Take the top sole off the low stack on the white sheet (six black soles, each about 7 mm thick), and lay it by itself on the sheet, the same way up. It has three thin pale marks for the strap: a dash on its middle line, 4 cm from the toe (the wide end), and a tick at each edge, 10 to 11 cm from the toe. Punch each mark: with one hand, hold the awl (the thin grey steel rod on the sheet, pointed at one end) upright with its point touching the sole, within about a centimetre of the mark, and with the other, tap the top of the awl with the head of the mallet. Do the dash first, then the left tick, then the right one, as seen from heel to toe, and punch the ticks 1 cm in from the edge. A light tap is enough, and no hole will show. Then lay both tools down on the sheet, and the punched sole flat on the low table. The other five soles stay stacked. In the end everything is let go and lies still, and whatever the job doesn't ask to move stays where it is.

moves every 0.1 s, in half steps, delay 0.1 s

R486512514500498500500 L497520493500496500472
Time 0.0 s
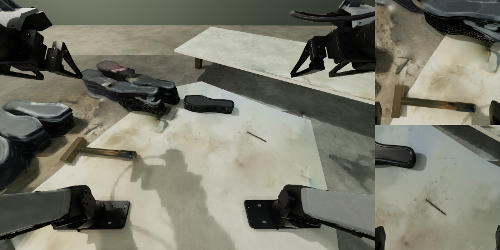C552 R579541324499587549600501501098 L417543324501588547600499501098

R471522530500496500500 L496540484502492499472
R450540549498478501500 L493554477507472502486
R438552557496462501500 L491556469514452503500
R427560566494440500500 L487560464517428504500
R413564569494420500500 L481566462517412504500
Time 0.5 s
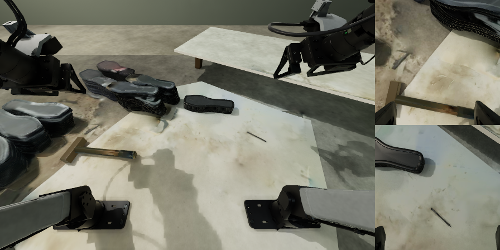C552 R572548333494587549599500513098 L418555321494587548599499513071

R406560569496406500500 L474566465517400506500
R406554568498400501500 L466564466519394510500
R405540572504396500500 L463558469521388516500
R406530574510392503500 L461554470524386519500
R402532573510392503500 L459554471527386522500
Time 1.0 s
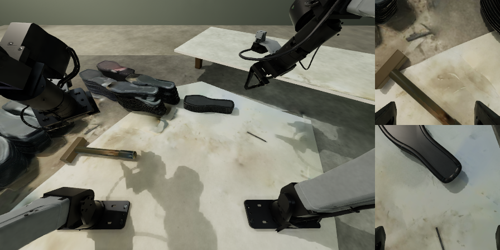C552 R557563347472591530578503563098 L418572314464584540579505562071

R400538574508392505500 L459560466526386524500
R403540573510404505500 L463558469526396524500
R409540571511414507500 L471556475528404524500
R420540560511440507500 L477556479529430519500
R428542557512462508500 L482558481526450514500
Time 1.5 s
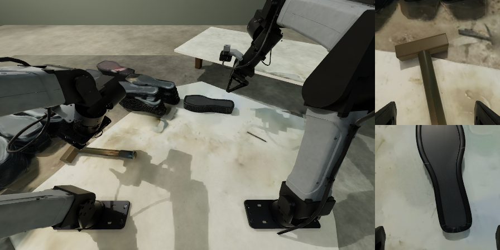C552 R543574361462592509534505594098 L413586308436576513532511594071

R445540536509478507500 L487550488521472509500
R459534526507488508500 L492542495515484507500
R474518510503492507500 L494522500509494507500
R480514499498494507500 L494506502507498506500
R482512496496496508500 L496496506505500507500
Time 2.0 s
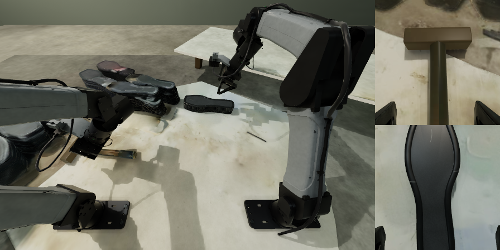C552 R535582369460591508519499598098 L411598304431572504511504599071

R482510496496496506500 L498494505504500505500
R483508494496496506500 L498494505504500505500
R482508496496496508500 L498496507504500505500
R483508496496496508500 L498496507504502505500
R483508496496496506500 L498494507504502505500
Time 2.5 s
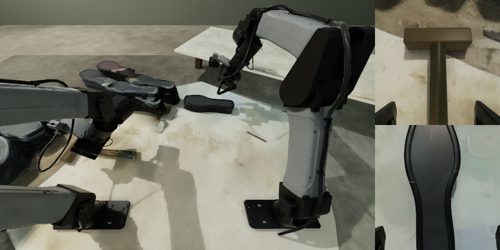C552 R535582369460591508519500598098 L411598304431572504510503599071

R483508496496496506500 L496494506504502505500
R482508496496496506500 L496494506504502505500
R483506496498496505500 L496494506504502505500
R483506496498496507500 L496494506504502505500
R483506496498496507500 L496494506504502505500
R483504496498496505500 L498494505504502505500
R483500496498496507500 L495494504504502505500
R483498496498496507500 L496494506504502505500
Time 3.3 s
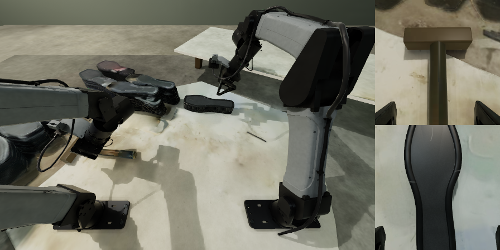C552 R535583369460591508519500598098 L411598304431572504510504599071

R474506493502494510500 L498512505505502507500
R465516487502492512500 L501530508506504511500
R468540482500494513500 L501552504502504510500
R470546483502494512500 L500560500502502510500
R478538487504496509500 L497548499501502508500
R481530488504496509500 L497536499500502506500
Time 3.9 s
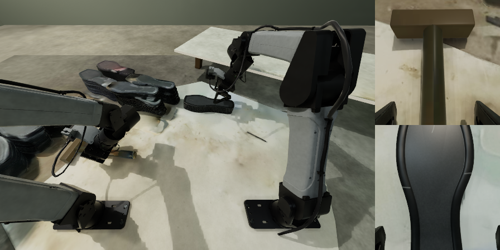C552 R533597369458591506518502598098 L412608304430571506511502599071

R481528490501496508500 L496516501502502506500
R481532488498496507500 L497504503502500506500
R482516492498496507500 L495496504504502505500
R481506490498496507500 L496494508505502507500
R480500493498496507500 L500498504503502503500
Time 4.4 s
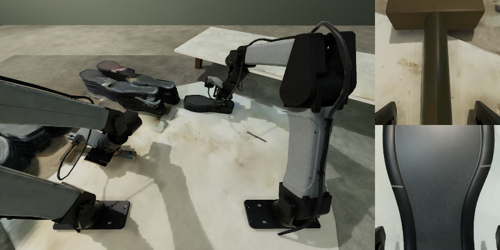C552 R533605368458591506518502598098 L412612304429570506511503599071

R480498493498496507500 L503500503502500499500
R488496496500498504500 L503500503
R497494499501500502500 L503500503
R496494500 L504502505
R496494500 L504502505
R496494500 L504500505
R496494500 L503500503
R496494500 L504502505
R496494500 L504502505
R496494500 L503500503
R496494500 L503500503
R496494500 L504500505
R496494500 L504500505
R496494500 L504500505
R496494500 L504500505
R496494500 L504500505
R492478501504498505500 L504500505
R487462500507498508500 L501500504
R488462502507498508500
R490464502507498506500
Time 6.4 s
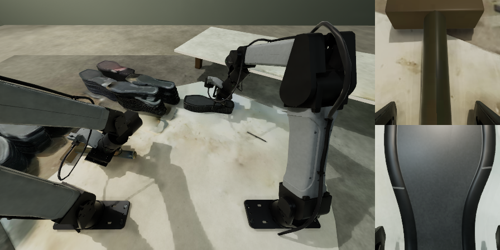C552 R533605368457590506518502598098 L412612304429570506511503599071

R492466501507498506500
R494470502506498504500
R498488501503500501500
R504506500499500496500
R504506500
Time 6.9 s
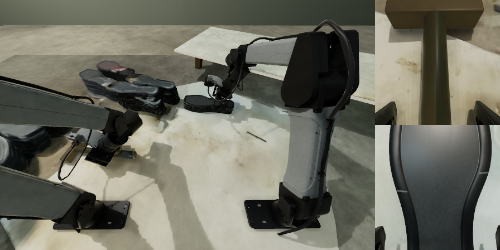C552 R532603368456589506517502598098 L412612304429570506511503599071

R504506500
R504504500
R504504500
R504506500
R504504500
R504504500
R504506500
R504504500
R504504500
R504506500
R504504500
R504504500
R507508502500500494500
R510510503502500493500
R509512501500500494500
R508514499500500494500
R506512500500500494460 L501500502500500500460
R506512500500500496460 L501500502500500500460
R504510500499500496460 L501500502500500500460
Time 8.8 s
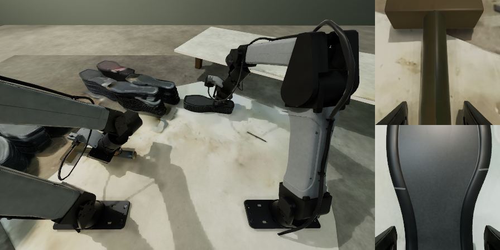C552 R533604368457590507518501598070 L412612304429570506511503599041

R504510500499500496460 L501500502500500500468
R504510500500500496460 L500500500500500500474
R504510500500500496460 L500500500500500500474
R504510500499500496460 L501500502500500500474
R504510500
